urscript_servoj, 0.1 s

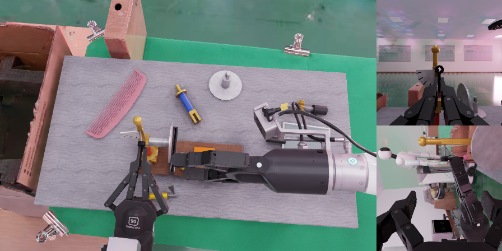R joints -86 49 74 46 4 -81 57, 378 32 368, 0 98 -17, 1 -17 -98, 90. L joints 166 -85 -122 -56 -48 86 130, 407 100 338, 94 -3 34, -3 -100 0, 4. Camera 232 3 990, 34 3 -94, 8 -100 0
servoj([-1.5079, 0.8488, 1.2862, 0.8047, 0.0614, -1.4217, 0.9884]) # right
rq_move(18) # right
servoj([2.9038, -1.4836, -2.1292, -0.9691, -0.8305, 1.4963, 2.2710]) # left
rq_move(244) # left

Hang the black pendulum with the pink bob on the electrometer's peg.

servoj([2.8989, -1.4835, -2.1320, -0.9681, -0.8349, 1.4915, 2.2702]) # left
rq_move(255) # left
